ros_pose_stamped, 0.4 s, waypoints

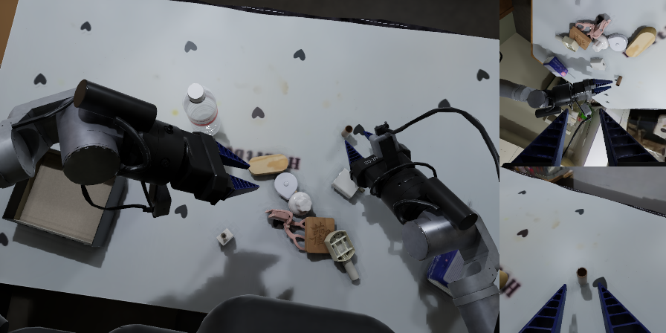R 451 -162 57, 67 49 -55, 59 -81 0, 44. L 302 44 255, 0 -71 -71, 77 45 -45, 44. Camera 179 21 1018, 18 3 -98, 16 -99 0
right_pose: {position: {x: 0.4507, y: -0.1617, z: 0.0574}, orientation: {x: -0.838, y: -0.274, z: -0.448, w: 0.149}}
right_gripper: {position: 0.0436}
left_pose: {position: {x: 0.3023, y: 0.0442, z: 0.2547}, orientation: {x: 0.391, y: 0.837, z: -0.347, w: 0.162}}
left_gripper: {position: 0.0441}

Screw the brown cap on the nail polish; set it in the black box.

right_pose: {position: {x: 0.4728, y: -0.1440, z: 0.0352}, orientation: {x: -0.837, y: -0.275, z: -0.449, w: 0.148}}
right_gripper: {position: 0.0431}
left_pose: {position: {x: 0.3024, y: 0.0442, z: 0.2549}, orientation: {x: 0.390, y: 0.837, z: -0.347, w: 0.162}}
left_gripper: {position: 0.0442}
